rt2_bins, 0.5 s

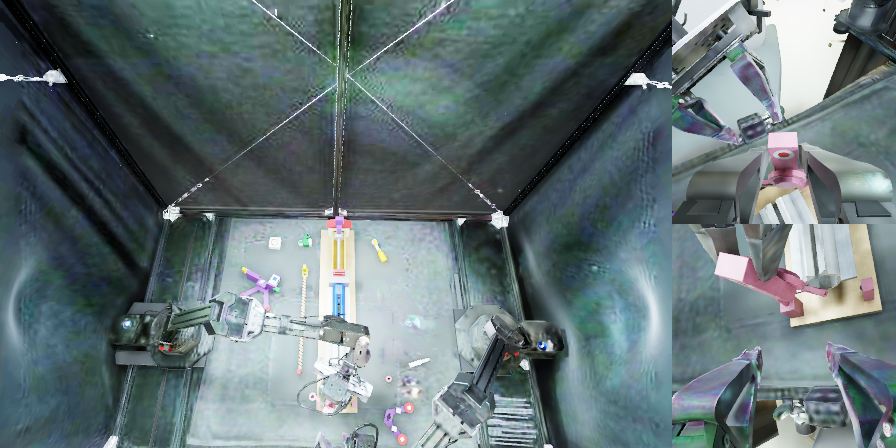R -267 -2 123, 67 32 -67, -1 -90 -44, 48. L -197 11 159, -71 36 -61, 46 89 -2, 24. Camera -208 17 1216, 45 -1 -89, 2 -100 2

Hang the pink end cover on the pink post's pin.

0 126 129 128 134 129 122 51 125 122 122 135 134 131 255
